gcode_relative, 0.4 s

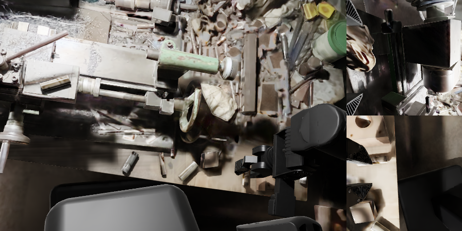R 150 -335 79, -17 3 -99, 24 97 -1, 34. L 259 436 240, 74 -32 -59, -39 -92 1, 108. Camera 160 1 858, 18 -19 -97, -4 -98 18

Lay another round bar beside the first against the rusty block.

T1 G91 G1 X1.4 Y1.2 Z1.5 A0.1 B0.2 C0.0 S34.4
